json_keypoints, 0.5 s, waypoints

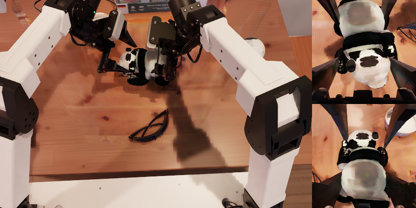R 396 -52 111, 5 54 -84, 99 -12 -1, 70. L 409 19 107, -16 -68 -71, -97 23 0, 80. Camera 40 -50 789, 32 0 -95, -3 -100 -1
{"right": {"points": [389.9, -116.6, 212.0, 351.6, -46.4, 111.7, 441.2, -57.4, 110.5]}, "left": {"points": [428.9, 101.2, 192.7, 360.5, 30.8, 107.4, 458.0, 7.7, 107.1]}}

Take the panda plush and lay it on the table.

{"right": {"points": [391.5, -148.3, 201.1, 380.4, -82.3, 98.4, 429.0, -93.6, 98.0]}, "left": {"points": [386.4, 174.0, 240.3, 335.0, 88.2, 155.5, 440.3, 90.6, 154.8]}}
